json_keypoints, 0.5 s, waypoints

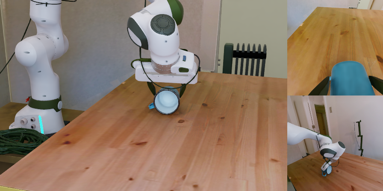R 497 -64 60, -6 61 -79, 100 9 -1, 84. Camera 726 -1321 466, -23 92 -31, 97 24 0
{"arm": {"points": [503.8, -137.0, 154.7, 444.9, -68.1, 60.5, 548.4, -59.1, 59.6]}}

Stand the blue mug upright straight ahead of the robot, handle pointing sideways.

{"arm": {"points": [505.0, -128.1, 141.2, 447.2, -58.7, 46.5, 551.3, -51.2, 46.0]}}
